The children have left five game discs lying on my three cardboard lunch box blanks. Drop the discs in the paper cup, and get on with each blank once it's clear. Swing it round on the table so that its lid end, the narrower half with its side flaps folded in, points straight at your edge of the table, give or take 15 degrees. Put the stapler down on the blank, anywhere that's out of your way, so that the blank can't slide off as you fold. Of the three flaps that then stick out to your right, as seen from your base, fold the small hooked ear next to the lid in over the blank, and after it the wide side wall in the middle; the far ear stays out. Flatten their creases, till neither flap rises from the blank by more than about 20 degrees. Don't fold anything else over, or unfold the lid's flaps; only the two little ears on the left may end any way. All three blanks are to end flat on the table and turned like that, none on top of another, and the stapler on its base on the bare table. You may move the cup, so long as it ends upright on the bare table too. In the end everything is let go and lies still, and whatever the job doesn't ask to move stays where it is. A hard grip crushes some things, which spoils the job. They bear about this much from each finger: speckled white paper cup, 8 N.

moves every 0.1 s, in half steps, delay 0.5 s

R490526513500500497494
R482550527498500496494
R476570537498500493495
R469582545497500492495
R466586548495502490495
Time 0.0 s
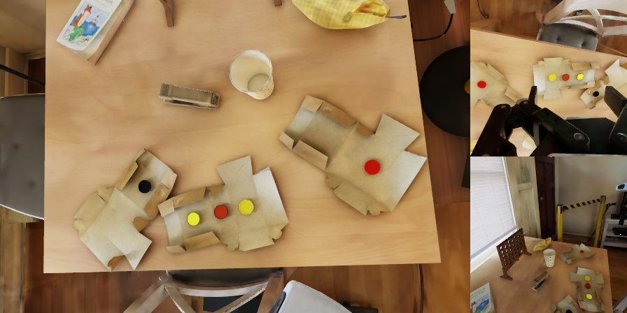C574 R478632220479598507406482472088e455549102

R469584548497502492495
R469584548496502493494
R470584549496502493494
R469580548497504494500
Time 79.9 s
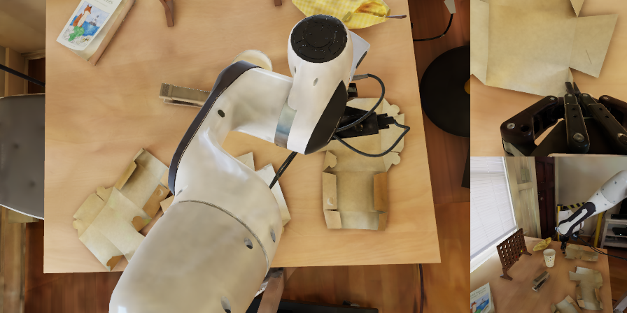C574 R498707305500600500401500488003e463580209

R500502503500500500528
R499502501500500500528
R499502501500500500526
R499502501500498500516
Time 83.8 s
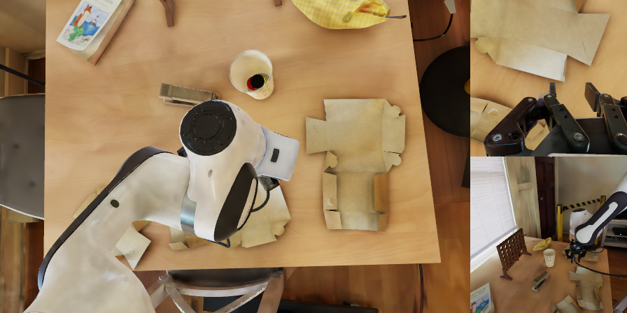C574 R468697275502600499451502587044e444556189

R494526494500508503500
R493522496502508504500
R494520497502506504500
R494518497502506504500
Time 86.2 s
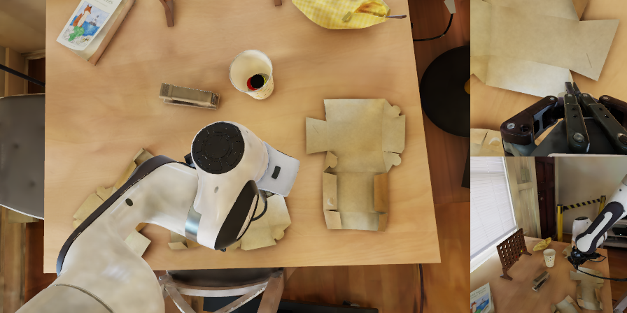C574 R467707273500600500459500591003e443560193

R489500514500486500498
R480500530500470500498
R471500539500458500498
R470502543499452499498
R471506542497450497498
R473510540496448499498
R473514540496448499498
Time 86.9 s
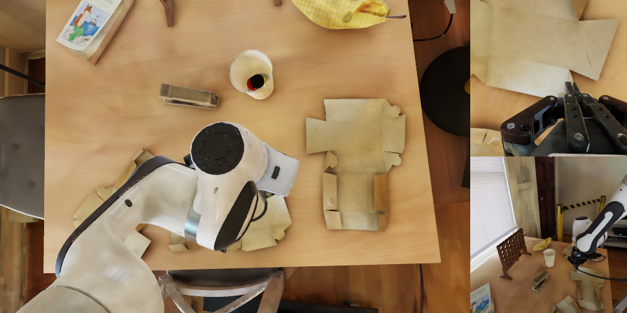C574 R465707273500600500455500589003e443559193

R473516540496448499498
R471518542496448499498
R469518542494448497498
R466518542494446497498
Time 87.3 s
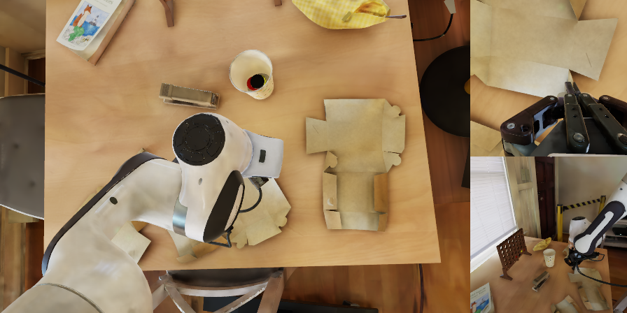C574 R459705278500600502434499575003e442560193

R464518543496446499498
R462518543496448499498
R463520542496448499498
R463520542496448499498
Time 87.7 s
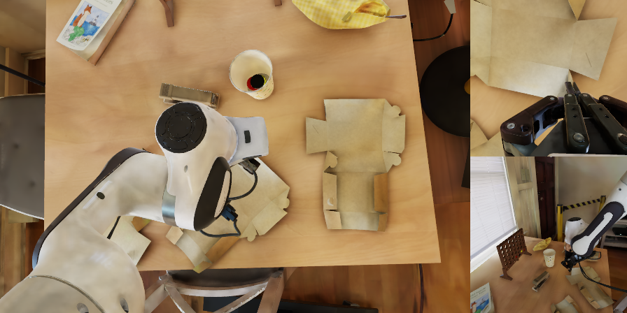C574 R452705282499600502417499556003e442561195

R462520543496448499498
R477520536496462499498
R480520533496466496498
R482520530496468496498
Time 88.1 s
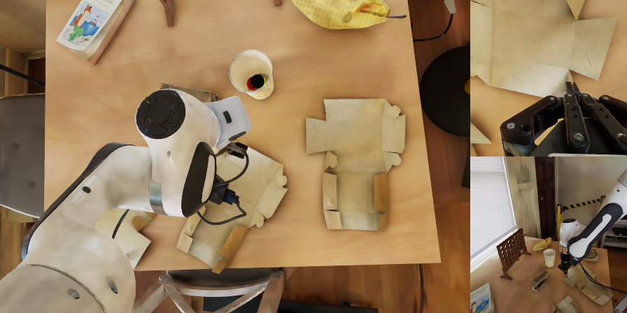C574 R445705286499600501405499532003e441563196

R481520529497468497498
R488520524496476499498
R492520523496480499498
R495520523496482499498
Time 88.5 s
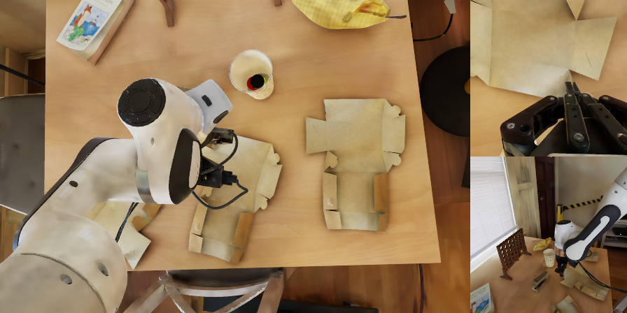C574 R439705290499600501401499512003e440564198

R495518523496480499498
R492520523496480499498
R491520521496480499498
R492520523496482499498
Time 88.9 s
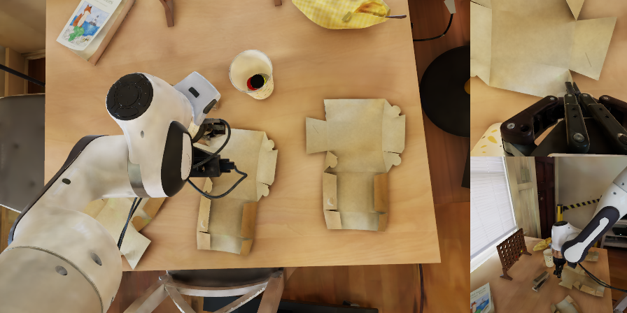C574 R435705292500600502400500498003e439566199

R496520518496488499498
R502520516496494499498
R506520514496496499498
R509518511
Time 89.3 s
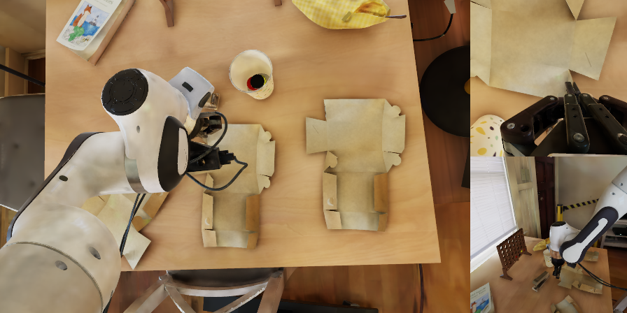C574 R433705294499600501401500489003e439567200

R509518511
R509518511
R506518511
R503514508
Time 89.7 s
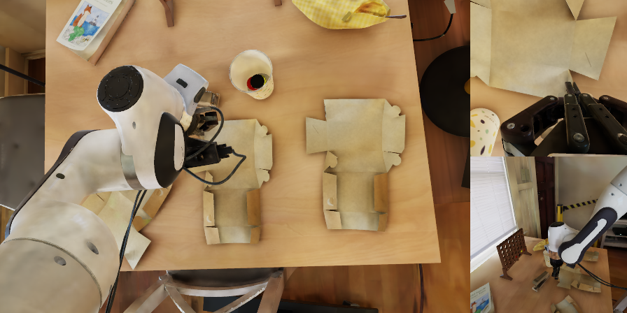C574 R431705295499600501401499484003e439567201

R500508506
hold
hold
R499496499
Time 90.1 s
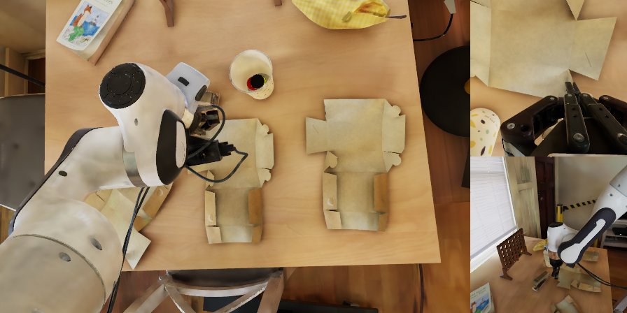C574 R432706295500600500402500483003e440569202

R500498497
R501498496
R501498496
R501498496
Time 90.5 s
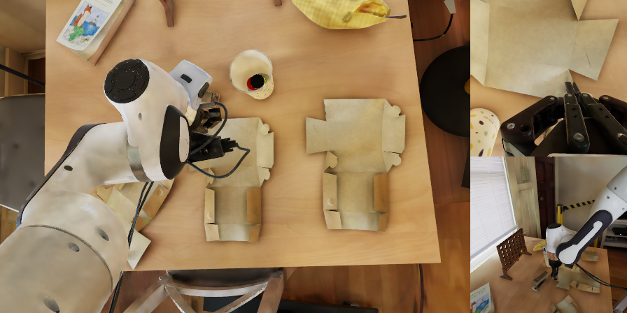C574 R432708296500600499402500482003e440570203

R501498496
R501498496
R500498497
R501498496
R501498496
R501498496
R501498496
R501498496
R500498497
R500498497
hold
R500496500501500499528
R500498500501500499528
R500498500501500499526
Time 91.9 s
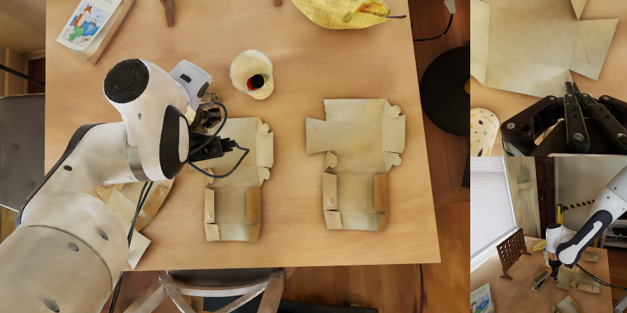C574 R432708296500600499402500482003e440570203

R499500501501500499516
R500500503501500499507
hold
hold
hold
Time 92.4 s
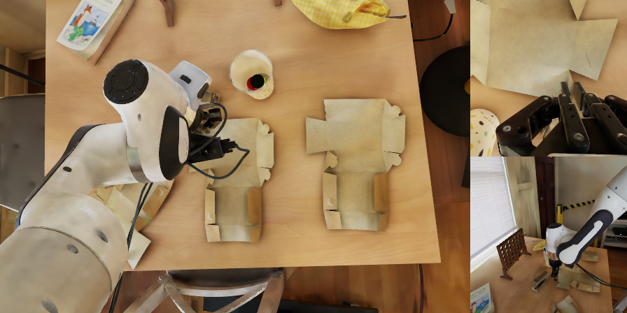C574 R432707296500600499402500482023e440570203

hold
hold
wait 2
R500472500
R500440500
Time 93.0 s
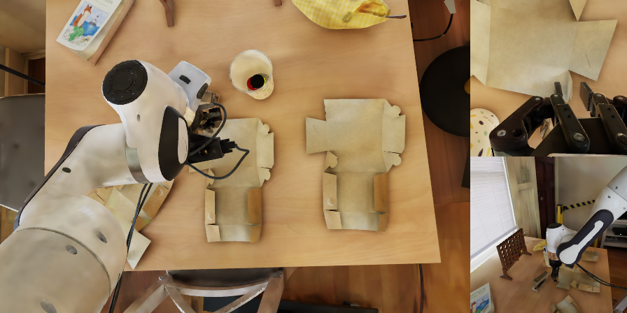C574 R432707296500600499402500482031e440570203

R491416489500490500500
R484404471497480500500
R473424447494466500500
R466450432493454502500
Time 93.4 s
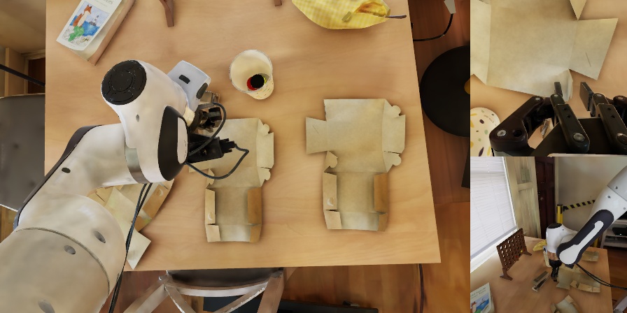C574 R432707296500600500402500482031e440569202

R461476425493448502500
R461492422493444502500
R460496426496444502500
R460496432499442501500
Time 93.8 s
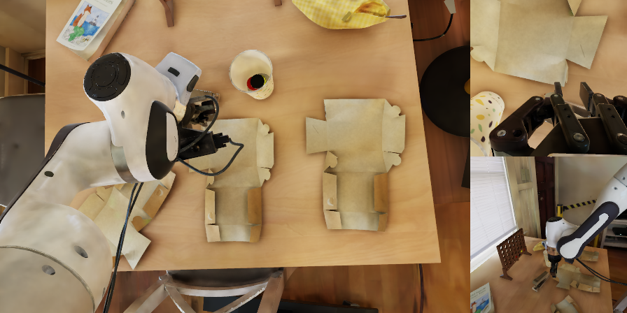C574 R431695296501600502403502476031e440564197

R460494435500442503500
R460492437500442503500
R462492439500442503505
R463490440500442503505
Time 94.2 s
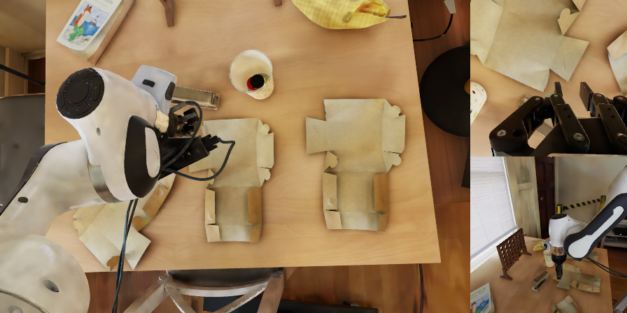C574 R425693286501600500412501452031e440558191

R463492440500442503505
R463490443500444503500
R463490443500444503500
R465490444501442501500
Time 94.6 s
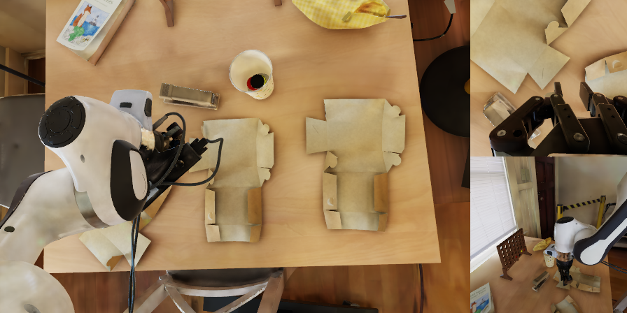C574 R418693277501600499429501430031e439555187

R465490444503442503500
R465490444503442503500
R465490444500442503500
R463488446500444503500
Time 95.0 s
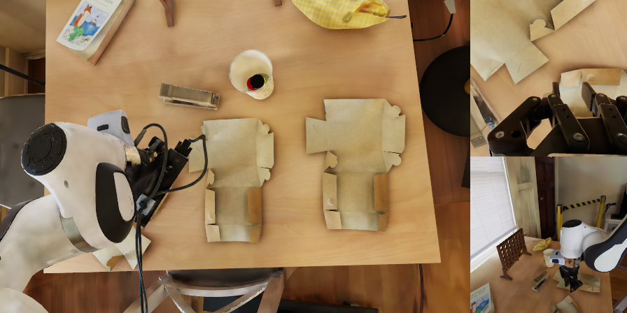C574 R412693268501600499450500413036e439552183

R463488449501444501500
R463488449503444503500
R463490449503442503505
R463488449503442503505
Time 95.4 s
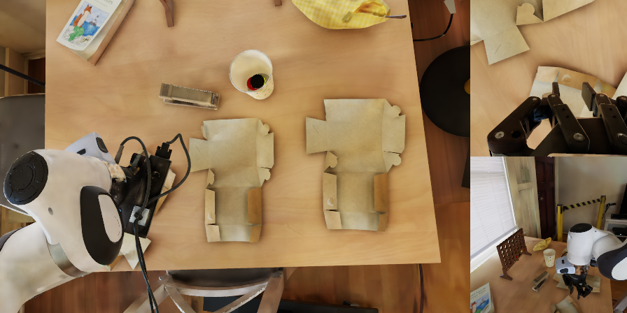C574 R406693259501600499476500403036e439550178

R463488449501442501500
R462488450501442501500
R462488450503442503500
R459488450503442503500
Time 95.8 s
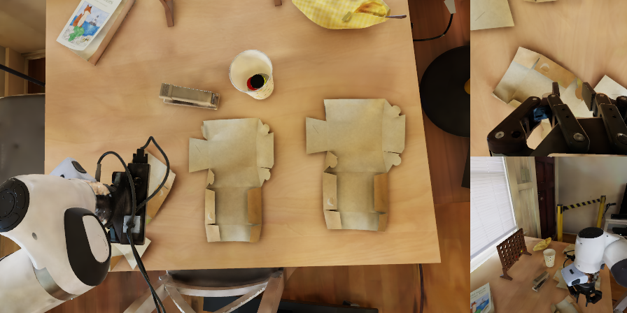C574 R401693251501600499500499400037e438548175

R459488450503444503500
R458488449501444501500
R456486450503444503500
R456486450502442504500
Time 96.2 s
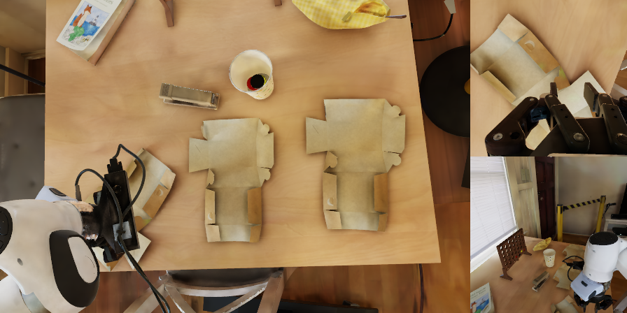C574 R395693241501600499531499405041e437547171

R456486450502442504500
R456488450502444504500
R453502450502444504505
R453514450502446504505
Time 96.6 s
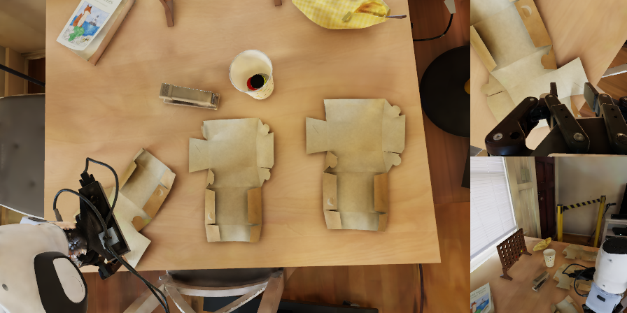C574 R390694234502600499552499415041e436545167

R464514466500460503500
R476526485500474503500
R480536501500484503500
R485542507499490504500
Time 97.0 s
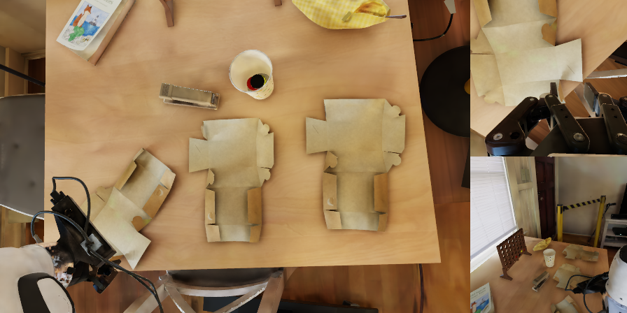C574 R384694224502600500576499436042e435544164

R483544509499496504500
R483540509
R482534510
R481528512
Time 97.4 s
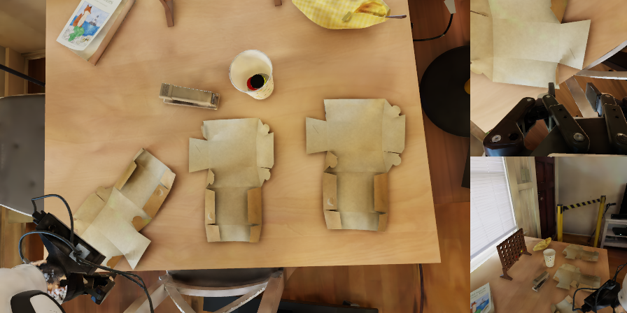C574 R382697218502600501586499449046e434545164

R479524513500498503500
R479522516
R479520516
R478516518
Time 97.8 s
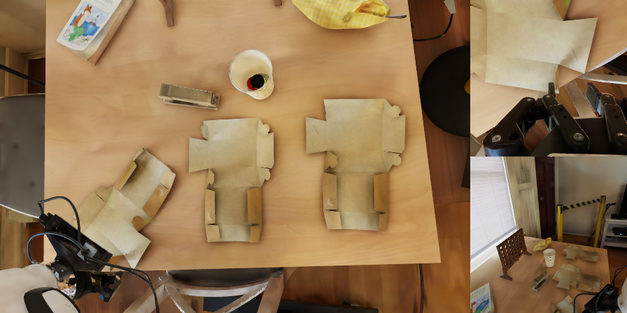C574 R382702218501600501587499450046e433547169

R479510519
R479506519
R479504519
R479502519
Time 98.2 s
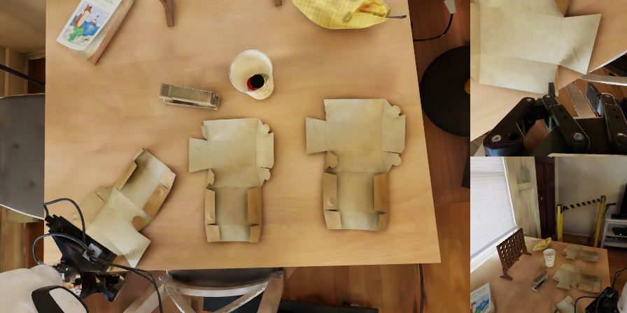C574 R382705217501600500587499451046e431548172

R479502519
R483504517
R489504512
R496504504
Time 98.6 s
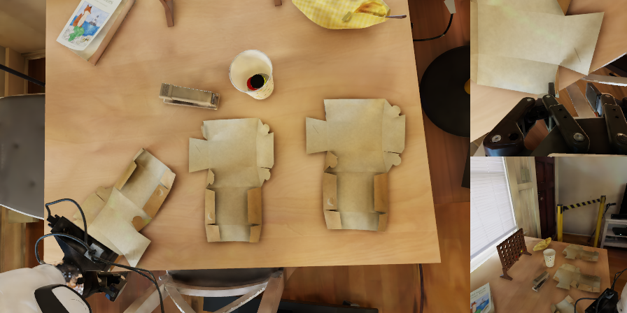C574 R382707217501600500587499451046e431549173

hold
hold
hold
R503496500
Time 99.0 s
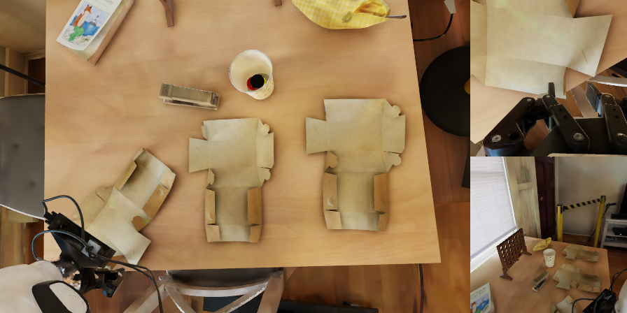C574 R380707219500600501587500451046e430550174

R503496500
R503496500
R503496500
R503496500
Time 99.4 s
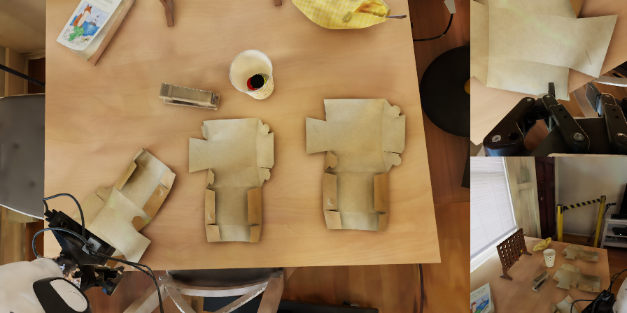C574 R379707220500600500587500451046e430550176

R503496500
R503496500
R503496500
R503496500
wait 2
R503500497
R503500497
R503500497
R503500497
R501500499500500500460
R501500499500500500460
R500500500500500500460
R500500500500500500467
R500500500500500500476
